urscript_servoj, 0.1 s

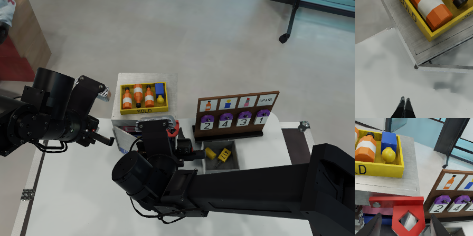R joints 62 106 61 4 68 26, 331 -10 210, 94 -17 -29, -11 -97 23, 46. L joints -23 80 62 -37 2 7, 337 158 226, 47 -26 -84, -49 -87 0, 0. Camera -28 -5 780, 57 -3 -82, -4 -100 1
servoj([1.0884, 1.8569, 1.0569, 0.0733, 1.1881, 0.4535]) # right
rq_move(122) # right
servoj([-0.3949, 1.3912, 1.0875, -0.6534, 0.0305, 0.1197]) # left
rq_move(255) # left

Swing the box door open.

servoj([1.1025, 1.7873, 1.0275, 0.0177, 1.1488, 0.5452]) # right
rq_move(121) # right
servoj([-0.4477, 1.3974, 1.0913, -0.6497, -0.0022, 0.0721]) # left
